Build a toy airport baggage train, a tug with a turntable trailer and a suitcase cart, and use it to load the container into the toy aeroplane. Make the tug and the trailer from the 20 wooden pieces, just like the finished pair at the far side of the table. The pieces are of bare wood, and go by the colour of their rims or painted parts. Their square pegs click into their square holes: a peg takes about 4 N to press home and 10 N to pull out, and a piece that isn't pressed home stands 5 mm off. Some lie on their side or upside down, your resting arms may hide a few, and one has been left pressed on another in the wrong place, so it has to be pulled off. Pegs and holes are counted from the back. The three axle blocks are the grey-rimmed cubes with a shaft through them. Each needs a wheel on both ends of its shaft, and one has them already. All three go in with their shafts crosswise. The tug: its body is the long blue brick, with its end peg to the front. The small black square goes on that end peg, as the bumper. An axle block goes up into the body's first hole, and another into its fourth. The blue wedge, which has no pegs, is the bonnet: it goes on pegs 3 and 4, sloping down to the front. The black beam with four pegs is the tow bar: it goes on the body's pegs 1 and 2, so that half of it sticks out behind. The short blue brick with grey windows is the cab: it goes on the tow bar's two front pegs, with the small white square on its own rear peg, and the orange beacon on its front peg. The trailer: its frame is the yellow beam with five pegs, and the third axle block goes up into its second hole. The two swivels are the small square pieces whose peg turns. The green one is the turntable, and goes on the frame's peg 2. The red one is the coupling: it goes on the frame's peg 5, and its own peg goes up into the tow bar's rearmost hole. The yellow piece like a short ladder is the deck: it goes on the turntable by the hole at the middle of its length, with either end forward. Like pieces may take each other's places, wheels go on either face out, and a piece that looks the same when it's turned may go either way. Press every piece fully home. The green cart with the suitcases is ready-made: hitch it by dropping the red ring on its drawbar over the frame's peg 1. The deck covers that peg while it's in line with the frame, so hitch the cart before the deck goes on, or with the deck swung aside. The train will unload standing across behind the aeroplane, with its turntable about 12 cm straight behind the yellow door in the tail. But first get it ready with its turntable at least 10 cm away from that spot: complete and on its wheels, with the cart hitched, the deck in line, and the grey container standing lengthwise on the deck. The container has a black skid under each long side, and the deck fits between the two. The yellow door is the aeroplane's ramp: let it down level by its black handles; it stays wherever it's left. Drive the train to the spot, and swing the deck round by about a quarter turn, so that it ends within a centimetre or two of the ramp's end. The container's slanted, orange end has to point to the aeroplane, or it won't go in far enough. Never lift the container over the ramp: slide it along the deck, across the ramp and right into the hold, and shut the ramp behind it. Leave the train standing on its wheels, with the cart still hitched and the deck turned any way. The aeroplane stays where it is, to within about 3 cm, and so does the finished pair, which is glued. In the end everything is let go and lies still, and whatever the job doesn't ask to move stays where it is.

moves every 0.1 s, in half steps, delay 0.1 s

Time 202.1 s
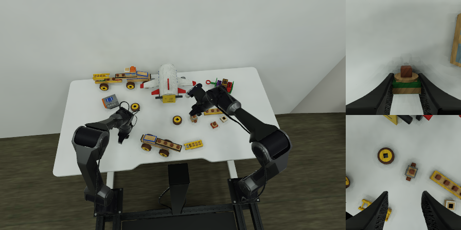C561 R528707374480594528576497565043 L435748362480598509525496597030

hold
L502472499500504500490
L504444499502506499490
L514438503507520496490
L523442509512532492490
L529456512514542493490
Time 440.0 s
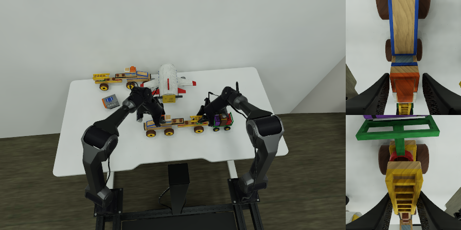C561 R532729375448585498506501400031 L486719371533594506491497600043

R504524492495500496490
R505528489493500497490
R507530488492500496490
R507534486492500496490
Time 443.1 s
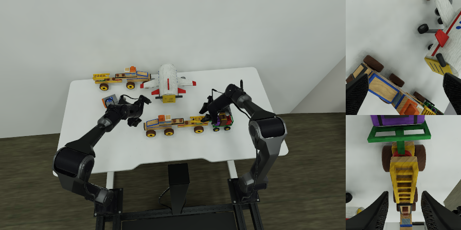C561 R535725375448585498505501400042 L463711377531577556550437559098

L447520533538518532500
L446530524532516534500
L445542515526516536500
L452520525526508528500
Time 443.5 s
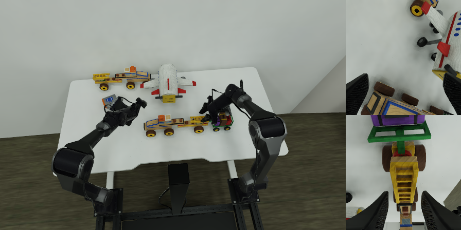C561 R535725375448585498505501400042 L455715380525571566566438542098

L460496538530504516500
L476486533524500508500
L487494520514500503500
L493504507
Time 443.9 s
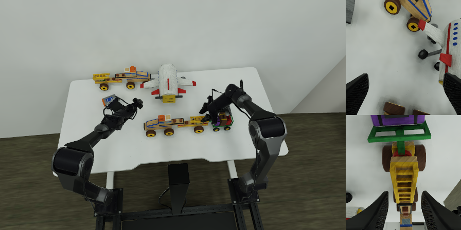C561 R535725375448585498505501400042 L450715384521563575573439531098

L495508503
L497510502
L495508503
L497508502
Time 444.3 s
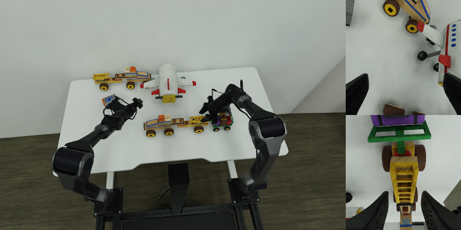C561 R535725375448585498505501400042 L449715384521562576573439530098

L497504502
hold
hold
L501484504504500499500
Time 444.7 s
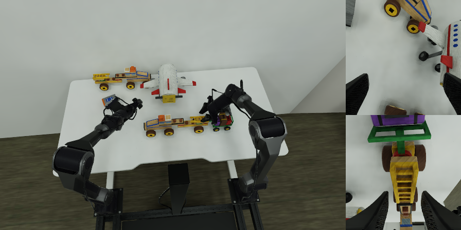C561 R535725375448585498505501400042 L449716385520562576574439530098

L503468508509500499500
L497482507508502502500
L492496506509502506500
L479510504509500513500
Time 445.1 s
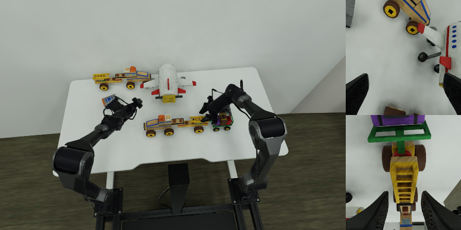C561 R535725375448585498505501400042 L449715385520561577574439529098

L468524499508498519500
L455534496504494524500
L445538493500490529500
L440538489497488531500
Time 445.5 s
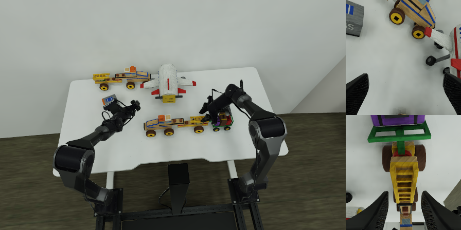C561 R535725375448585498505501400042 L444719385513560579579446528098

L438538486494488530500
L431536500496488534500
L424532516500488536500
L443522519503492529500
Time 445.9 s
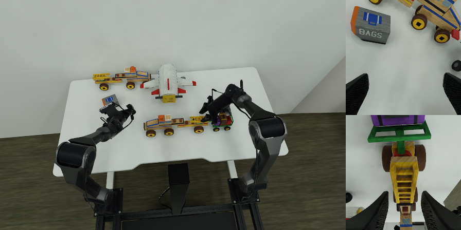C561 R535725375448585498505501400042 L434726384497562578586461534098

L447518533503492529500
L446516545504492531500
L452512546504492528500
L454510550506492527500
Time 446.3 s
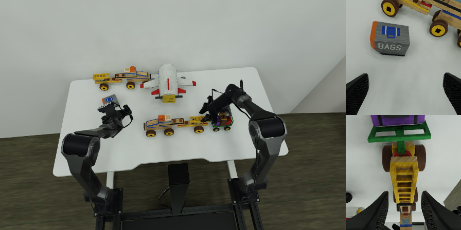C561 R535725375448585498505501400042 L425731389483560578590477538098

L457510550507494524500
L461508550507496522500
L469506540505496518500
L478502536505498516500
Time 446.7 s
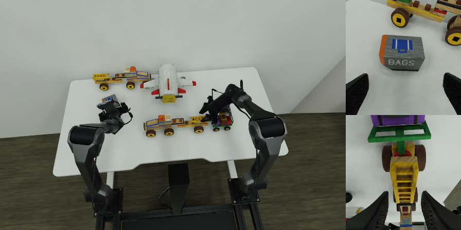C561 R535725375448585498505501400042 L418735395472556578591489541098

L483500533504500514500
L485500529505500511500
L489498527504500509500
L491496523504500507500
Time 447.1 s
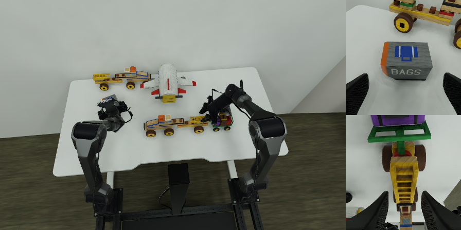C561 R535725375448585498505501400042 L415737399467553578591495542098

L491494523504500507500
L491496523504500507500
L493496522504502507500
L497494517503502505500
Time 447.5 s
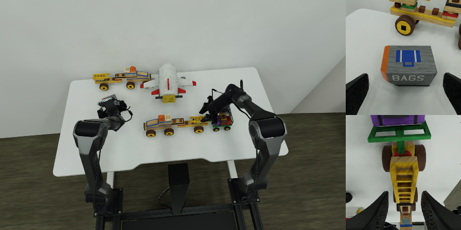C561 R535725375448585498505501400042 L413738402465551579591497542098

L499492513
L501490509
L501490509
L501490509
L501490509
L502492506
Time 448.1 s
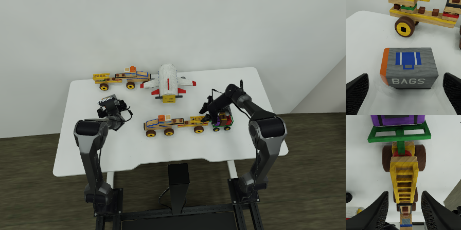C561 R535725375448585498505501400042 L413738403465550579591498542098

L501494504
hold
hold
hold
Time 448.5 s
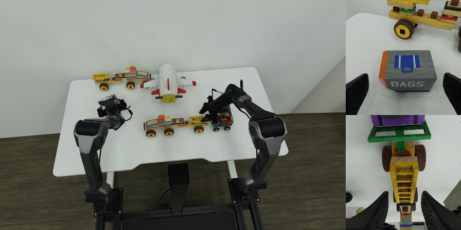C561 R535725375448585498505501400042 L413737404465550579591499541098

hold
L497506514
L492512524
L491518530
L496520519
L497520514
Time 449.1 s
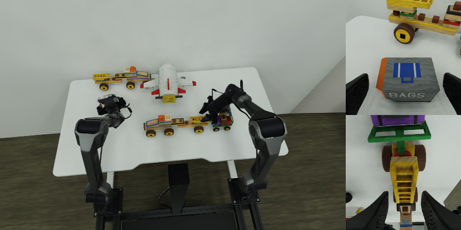C561 R535725375448585498505501400042 L411738408464548580591498542098

L498520511
L497518514
L497518514
L499518513
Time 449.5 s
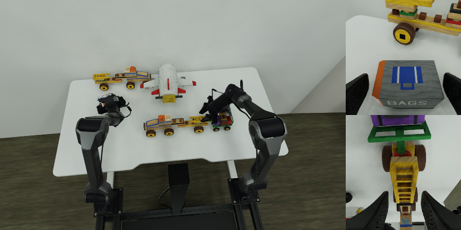C561 R535725375448585498505501400042 L410739410464548580591498542098

L498518511
L500516507
L501514504
L503512501
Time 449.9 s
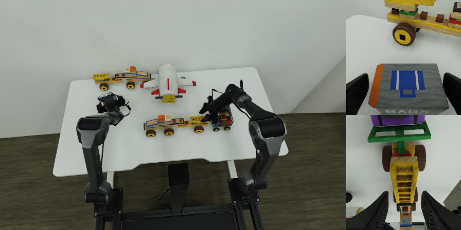C561 R535725375448585498505501400042 L409741412464548580591498542098

L504510499
L504508499
L506510498497502499460
L503508498498502501460
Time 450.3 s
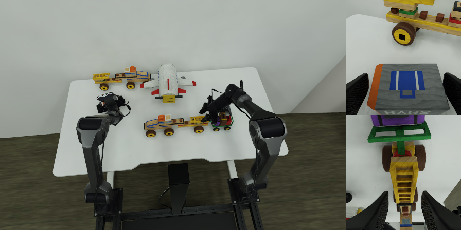C561 R535725375448585498505501400042 L409741412464549580591498542090

L502506499498500501460
L501504497500500500460
L501504497500500500460
L499504498500500500460
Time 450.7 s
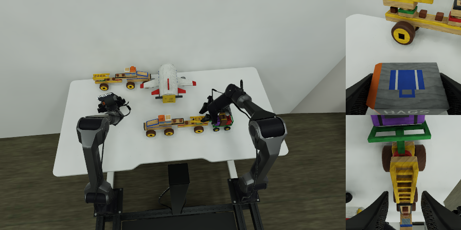C561 R535725375448585498505501400042 L409741412465549580591499541080

L499504498
L499504498
L501504497
L501504497
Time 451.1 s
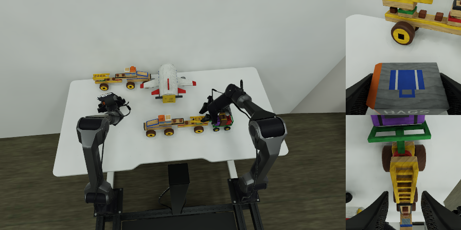C561 R535725375448585498505501400042 L409741412465548580591499541080

L499504496
L498504497
L498504497
L499502498
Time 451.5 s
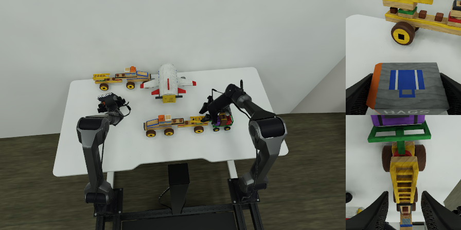C561 R535725375448585498505501400042 L409741412465548580591499541080

L501502497
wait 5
R502482503506496501500 L504474492
R504464507512494499500 L511446488501502497490
R512462507516488499500 L529430476502508492490
R519468507521480498500 L547414474507514486490
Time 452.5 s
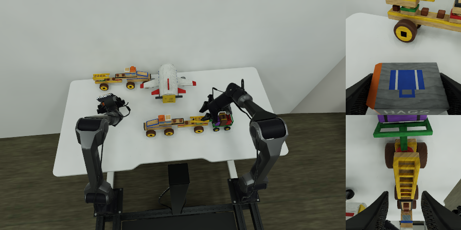C561 R535722375448585501507505400042 L409740409465551579591500541080

R522480505521478498500 L554410476512516485490
R522484505522476497500 L564412481514518481490
R523484502521474496500 L572416486515520478490
R524488501521474496500 L575418491513520477490
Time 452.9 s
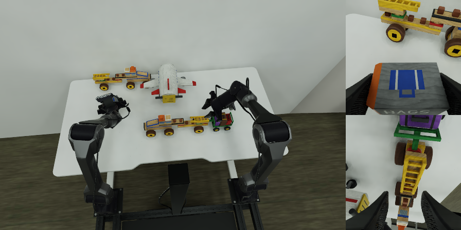C561 R539717377448585505518516403042 L416731403475552581594492534080

R524488501520472494500 L579420493512520475490
R524490501522472493500 L583420495512522475490
R523490499522472493500 L583424495512522475490
R524490501522472493500 L583426495510520475490
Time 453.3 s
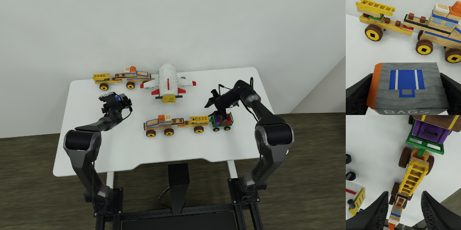C561 R542715377449586508532527409042 L428723401491552585595478523080

R524490501522472493500 L585426494508520473490
R525492498520474494500 L585426494507520474490
R524494496519472492500 L587424493507518474490
R526494495519472492500 L587422493505518475490
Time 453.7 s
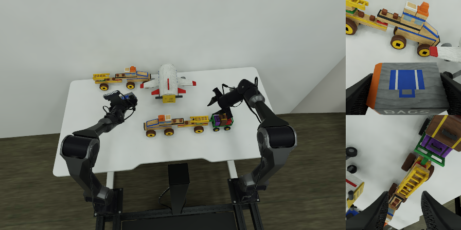C561 R546712378451586512545537419042 L440717398507553585593465514080

R526496495518472491500 L587418493505518475490
R526496495519472490500 L584410497505516475490
R526496495519472490500 L581406499508514476490
R523496495518472491500 L577404500510512479490
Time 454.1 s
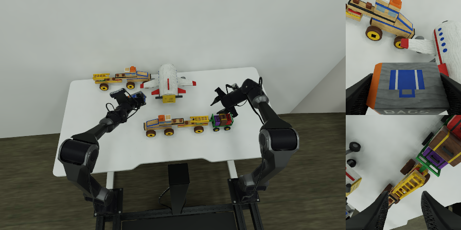C561 R550710378453587515558543431042 L453710395521554582589454507080

R528494496521468488500 L554434491500506486490
R533494495524464486500 L534466482489508491490
R523498495518474491500 L518474488492500498490
R522498493515476490500 L537450490498498494490
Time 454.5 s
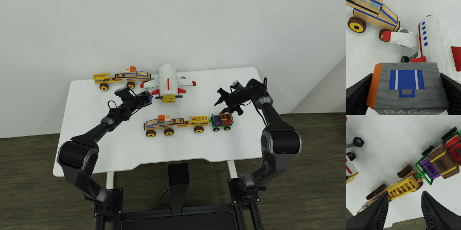C561 R554708378455587518571547448043 L460707393528557577586449506080

R523498495517474489500 L557422496505496489490
R523498495517474489500 L562410500508496487490
R526496495520470487500 L570412497508494487490
R527496494521468484500 L574420492505492489490
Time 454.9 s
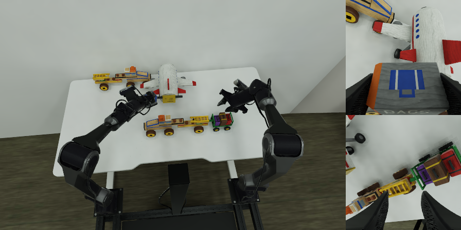C561 R558707378457588521579548462043 L468704391529560575585448509080

R523498495516474487500 L558432493506492491490
R523500495514476488500 L560444496507494496490
R523500495514476488500 L569454500508494502490
R523498495516472487500 L582458501508494504490
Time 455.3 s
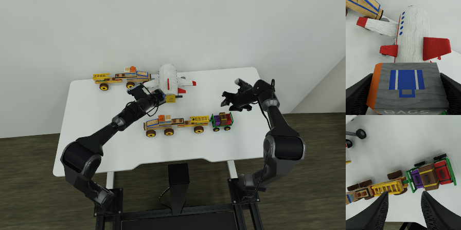C561 R561705377459588523587545479043 L479699388528560575583446512080

R523498495516472485500 L588466502510494508490
R524498493516472485500 L586472503510496512490
R524498493514472486500 L586476503513496516490
R517500493511480491500 L558472505511496509490
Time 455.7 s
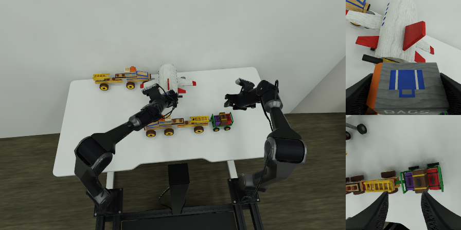C561 R565704377462589526592540496043 L493699388522561576587453512080

R516502495509480489500 L556476501512498511490
R517500493511478488500 L564478499513498516490
R522500493513474487500 L578482494514498522490
R516502495509482489500 L557478496512498514490
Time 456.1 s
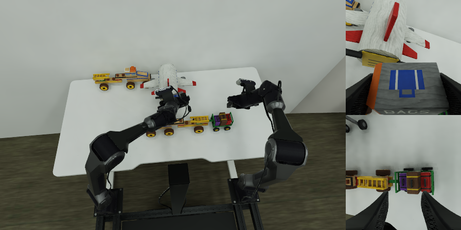C561 R569703376465589528594534511043 L507702386516560578593464509080

R517502493509480489500 L551480490513498516490
R519502492510478486500 L556484487515498519490
R522500493513474484500 L567488482517498525490
R523500492513472484500 L573496473516500528490
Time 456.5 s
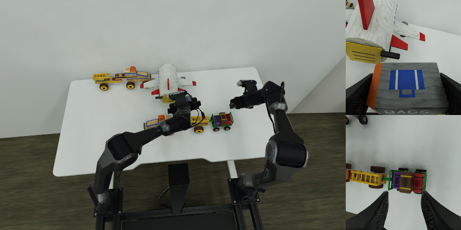C561 R571702375467590529594528522043 L515705384510560580596473508080

R524500493513472484500 L568498469516500528490
R523500495513474484500 L559496470515500523490
R517502496508482487500 L540486481514498514490
R517504496508484487500 L530484487515498512490
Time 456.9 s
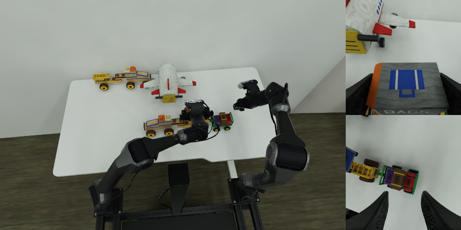C561 R575701374470590531591518537043 L527712378502557582599490505080

R515504497509484489500 L526482492515498509490
R515504497509484489500 L526482495514500507490
R513504498508486490500 L524480493513500506490
R512504499506488491500 L521476496512500504490
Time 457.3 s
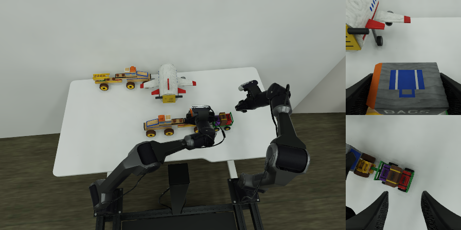C561 R577701373472590532588512546043 L531716376498554584600498504080

R512504499504490492500 L518472498513500501490
R510504501504492495500 L512468499512500499490
R512508499504490492500 L508466502511498498490
R513510498508486490500 L505466504508498497490
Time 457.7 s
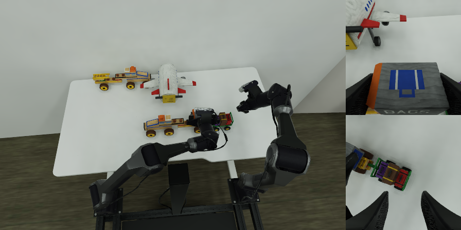C561 R578701373473591532586508551043 L533718375497551586600501502080

R515512497508482487500 L505466504507498496490
R516510499507484488500 L505466504507498496490
R510508501504490492500 L502466503507498496490
R506506501 L501470502507498496490
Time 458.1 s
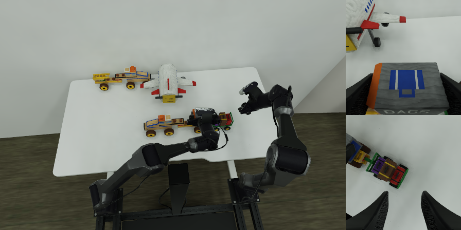C561 R580702372475591533581502558043 L534717375497551586600501503080

R504506502 L500476500
R504506502 L502480499
R503506501 L500484500
R503504501 L500488500
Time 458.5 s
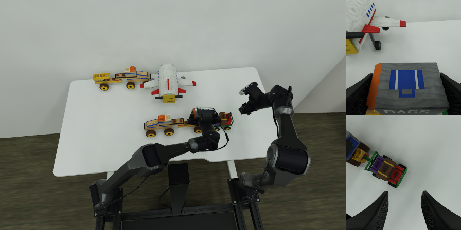C561 R581703372475591533581501559043 L534715375497549587600501503080

L500494500
hold
hold
hold
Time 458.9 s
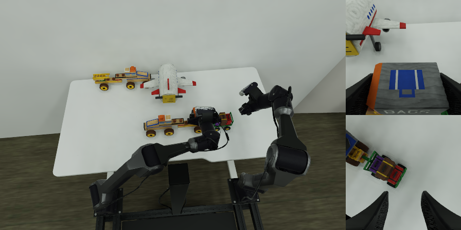C561 R581703373475591533581500559043 L534714375497549587600500503080

L499506498
L498512497499500498490
L497516495
L498518494
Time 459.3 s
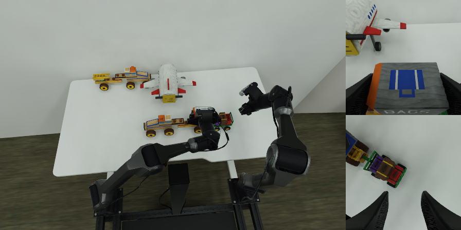C561 R581703373475591533581500559043 L534714375497548588600499504080

L499516496
L502512496
L503510498
L503508498
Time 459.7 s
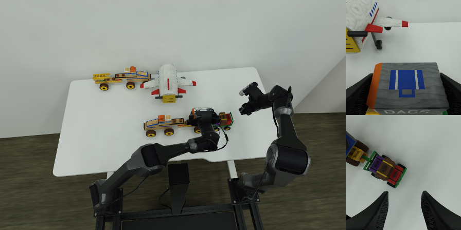C561 R581703373475591533581500559043 L533715375496548587600499505080

L503508498
L503508498
L503506498
L503502501
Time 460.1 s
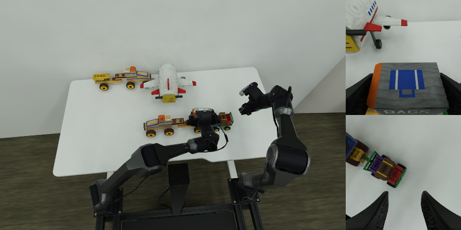C561 R581703373475591533581500559043 L533716374497549587600499504080

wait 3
L500504500
L500506500
L500508500
L500510500
L498512501
L498514501
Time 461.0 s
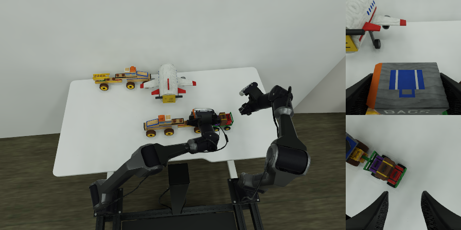C561 R581703373475591533581500559043 L534716374498549587600499503080

L498516501
L498516501
L497516499
L497516499
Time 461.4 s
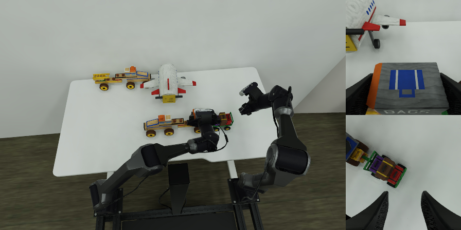C561 R581703373475591533581500559043 L534716374498548587600498503080

L497516499
L498514501
L498514501
L498512501
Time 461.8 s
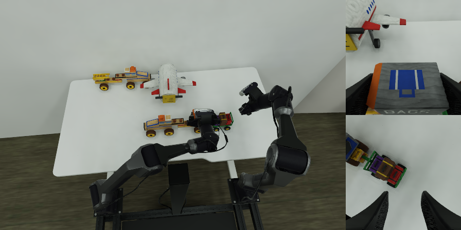C561 R581703373475591533581500559043 L534717374498549587600498503080

L498508501
L498504501
hold
hold
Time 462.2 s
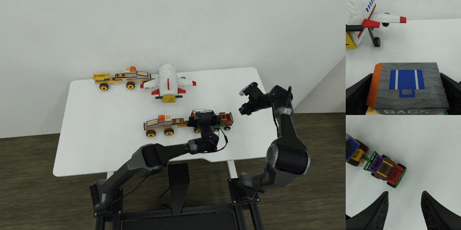C561 R581703373475591533581500559043 L534718374498549587600499503080

hold
L500500500500500500515
L501500502500500500515
L501488476500500500512
L501474451
